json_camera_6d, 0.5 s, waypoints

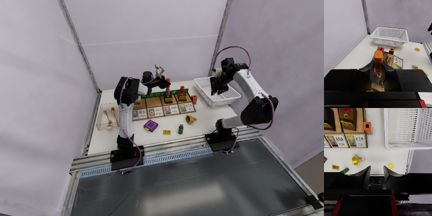R 363 -103 891, -11 23 97, 98 -14 14, 44. L 51 -196 1015, 87 -35 35, 50 58 -65, 20. Camera 756, 0 -74 -68
{"right": {"position": [0.363, -0.103, 0.891], "rotation": [-0.168, -0.962, 0.215, 0.980, -0.139, 0.143], "gripper": 0.044}, "left": {"position": [0.051, -0.196, 1.015], "rotation": [-0.027, -0.737, -0.675, 0.496, 0.577, -0.649], "gripper": 0.020}}

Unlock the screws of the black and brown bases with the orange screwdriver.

{"right": {"position": [0.363, -0.103, 0.891], "rotation": [-0.168, -0.962, 0.214, 0.980, -0.139, 0.143], "gripper": 0.044}, "left": {"position": [0.055, -0.192, 1.014], "rotation": [-0.039, -0.728, -0.685, 0.106, 0.678, -0.727], "gripper": 0.000}}
